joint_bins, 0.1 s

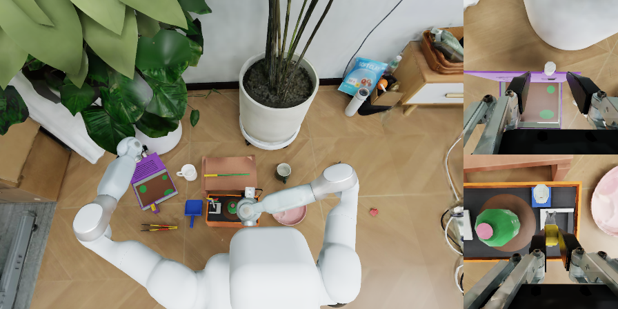R joints 13 69 -83 112 141 18 75, 334 -15 224, 26 -4 -97, -11 -99 1, 16. L joints -20 -32 70 -63 -129 36 -37, 630 529 302, 38 19 -91, 44 -90 0, 45. Camera 44 59 1506, 41 0 -91, -5 -100 -2

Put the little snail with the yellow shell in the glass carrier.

130 129 126 127 129 129 126 27 128 128 128 128 128 128 128 117
